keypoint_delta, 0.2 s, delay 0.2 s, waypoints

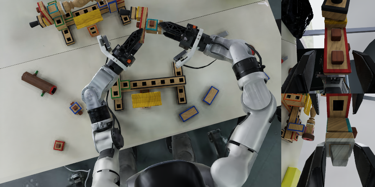R 62 623 298, -92 2 39, -8 -99 -12, 31. L -2 631 282, 63 -15 76, -9 -99 -12, 50. Camera 834, 0 99 17, 100 0 0

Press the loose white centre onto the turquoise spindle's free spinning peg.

R500498498500471501505532509 L498500499499495498500504500
